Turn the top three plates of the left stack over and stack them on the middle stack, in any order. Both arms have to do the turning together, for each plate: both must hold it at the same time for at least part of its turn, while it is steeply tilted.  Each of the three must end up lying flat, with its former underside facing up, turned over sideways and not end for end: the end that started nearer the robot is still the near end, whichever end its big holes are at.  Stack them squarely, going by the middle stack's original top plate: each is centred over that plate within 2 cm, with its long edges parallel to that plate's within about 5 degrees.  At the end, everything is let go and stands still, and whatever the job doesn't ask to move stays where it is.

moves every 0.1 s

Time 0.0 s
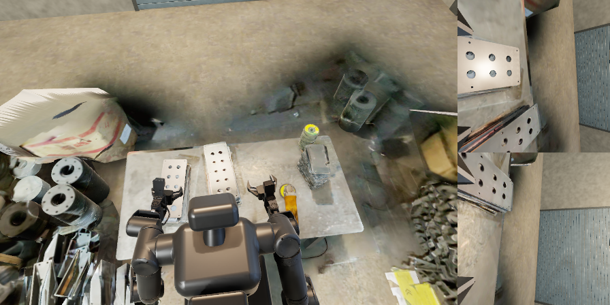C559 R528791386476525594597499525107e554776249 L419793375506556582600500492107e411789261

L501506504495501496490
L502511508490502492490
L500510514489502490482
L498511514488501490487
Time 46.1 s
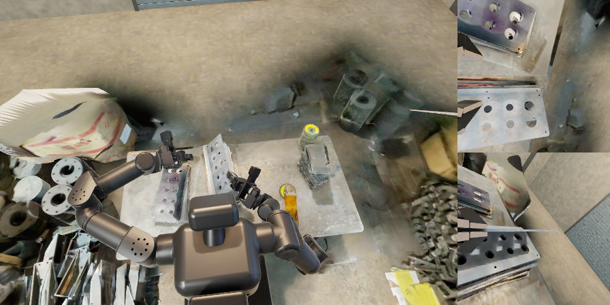C559 R492801394449537577572568515005e572784283 L437781403525587542592465518057e363721324

R518513505497501516496 L472507487499500494500
R518514506497501516496 L490507492
R516514506497501516496 L500507494
R515515506497502516496e494501492 L500508495
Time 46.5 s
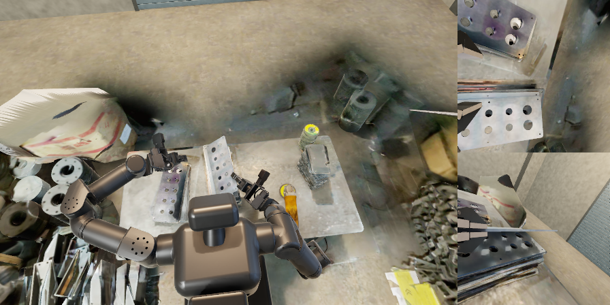C559 R497807395441527576553584511005e573783279 L432781402528586542591462518059e359722317

R514516505498502509514e494502495 L500508495
R513518505500501502513 L499507495
R509518504501500500523 L499507495
R506517504501500500515 L499507495
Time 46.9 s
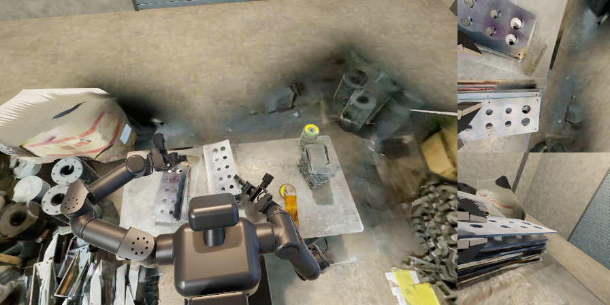C559 R501817395440527575550586509026e572783278 L432781402528586542591462518059e359722317

R503515505502501501512 L500507495
R501513505502501501505 L500507495
R500510505 L499506496
R501510505 L499506496
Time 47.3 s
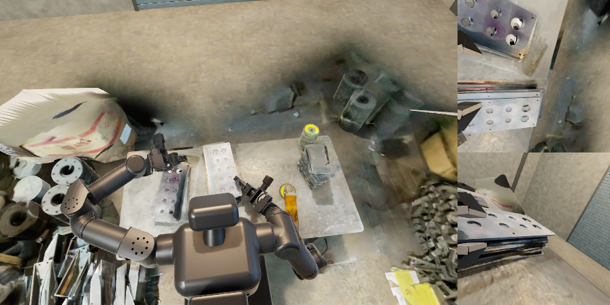C559 R502822396440525576549587510034e570784279 L432782401528586542591462518059e359723317

R516507502 L499506496
R530501502 L499506496
R526500510501500491495 L499506496
R512501518502499483495 L500504498
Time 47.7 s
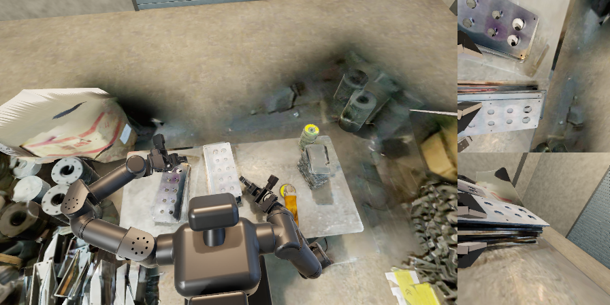C559 R510825398442530576556583510032e574782281 L432783401528587541591462518059e359723317

R501497523503498482491 L500502499
R498496525503498482494
R497497524503497481491
R497496525504497481494
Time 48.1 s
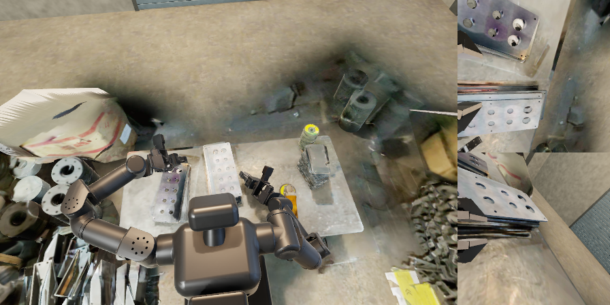C559 R510825407450543575575564514022e575783290 L432783401528587541591462518059e359723317

R497496525504498482491e495503526
R497497525503498482494e493503527
R497497524503499483492
R498496523503499484494
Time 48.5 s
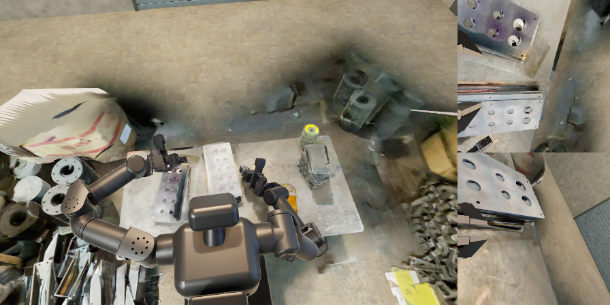C559 R509825416461552576589542517012e573784300 L432783400528587541591462518059e359723317

R498497513501499491500
R499496507
R501499502
R501499502
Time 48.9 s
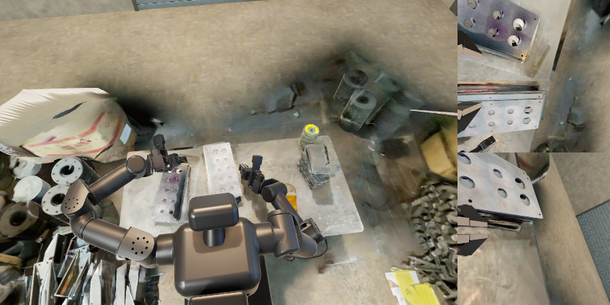C559 R508824418463553576591538518010e572784304 L432783400528587540591462518059e359723317

R501499502
R501499502
R501499501
R501499501
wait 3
R490500505
R479500508501501500500
R478500505
R485500500
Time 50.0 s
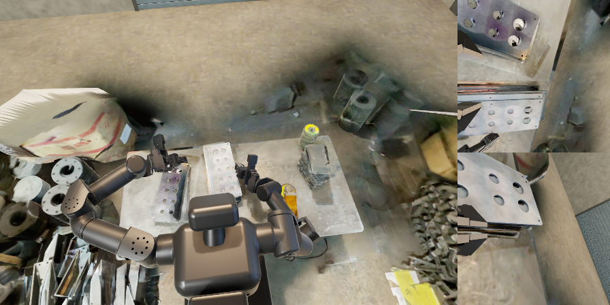C559 R503825420464553577591537517009e568785306 L432783400528587540591462518059e359723317

R487500498
R482499496
R481499496
R483498497
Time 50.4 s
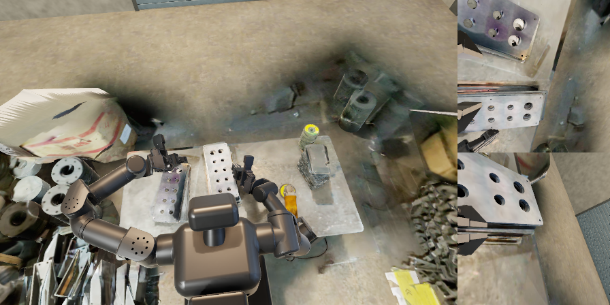C559 R498825419465553577592536517008e565787306 L432783400528587540591462518059e359723317

R488497498
R490497498
R503493498
R515487499
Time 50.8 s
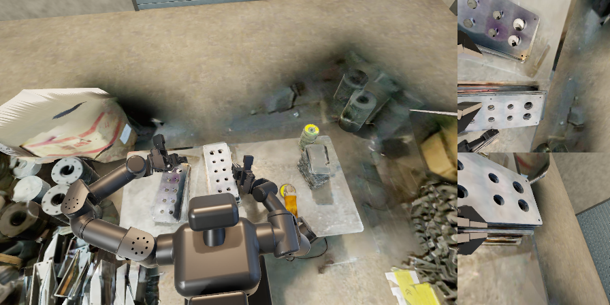C559 R499823419464553577591537517008e566786305 L432783400528587540591462518059e359723317

R519469490500499501511
R519458480500500500510
R514450475501500500515e517494481
R514450473501500500511e514494482
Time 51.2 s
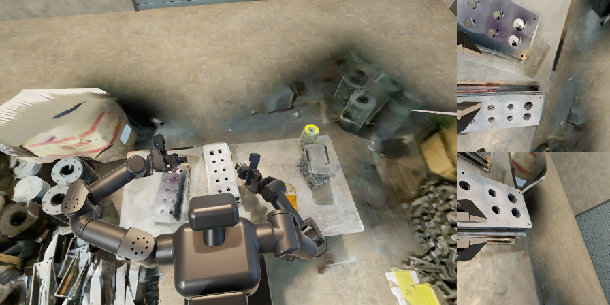C559 R505806410463553576591538517023e574783301 L432783400528587540591462518059e359723317

R512453476501500500514
R513458479501501499509
R507476488501500500505
R503493497
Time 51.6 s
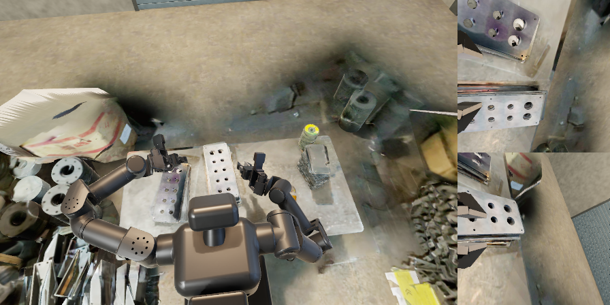C559 R508793404463552577591538518033e578781297 L432783400528587540591462518059e359723317

R501502499
hold
hold
hold
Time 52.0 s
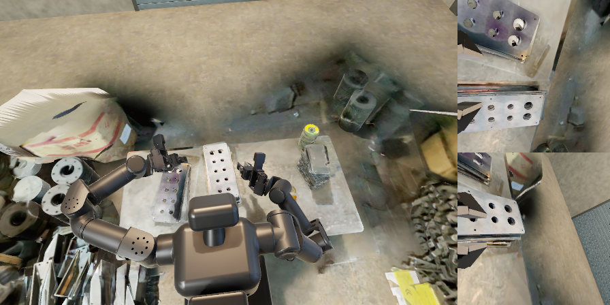C559 R508793403463553577591538518033e578781297 L432783400528587540591462518059e359723317

hold
hold
hold
hold
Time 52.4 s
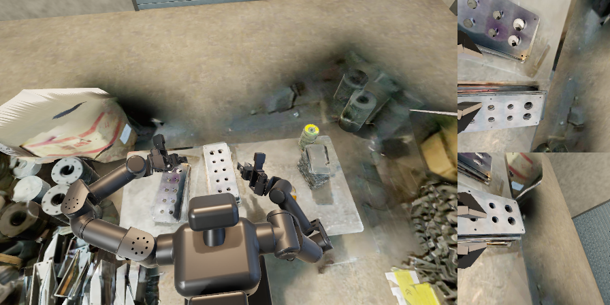C559 R508793403463553577591538518033e578781297 L432783400528587540591462518059e359723317

hold
hold
hold
hold
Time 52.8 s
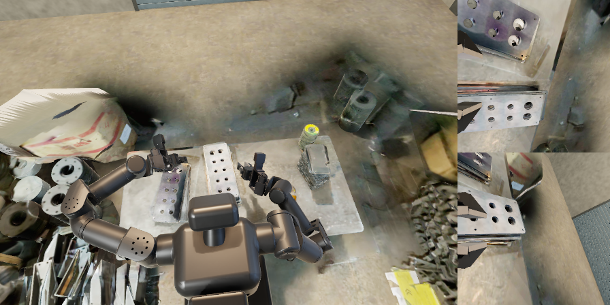C559 R508793403463553577591538518033e578781297 L432783400528587540591462518059e359723317

done
